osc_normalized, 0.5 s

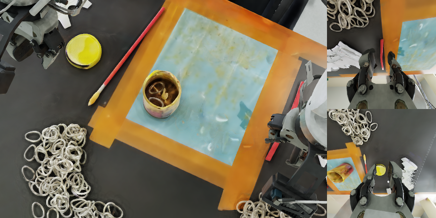R 430 -230 99, 28 2 -96, 0 -100 -2, 33. L 333 186 49, 2 0 -100, 3 -100 0, 32. Camera 538 39 643, -24 -10 -96, -51 86 4

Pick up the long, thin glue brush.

[-0.003, -0.004, -0.001, -0.002, -0.001, 0.002, 0.47, -0.003, 0.006, -0.186, 0.000, 0.001, 0.001, 0.52]
